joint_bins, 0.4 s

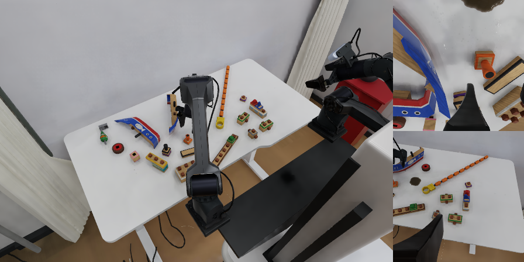R joints 1 -1 -26 4 68 -8, 94 -288 364, 77 8 -63, 14 -99 5, 125. L joints -29 139 -95 13 61 31, 360 124 92, -11 25 -96, -94 -35 1, 59. Camera -257 508 932, 53 -37 -77, -57 -82 0

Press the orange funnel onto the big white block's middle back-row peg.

128 128 128 128 128 128 255 128 133 128 129 123 127 118
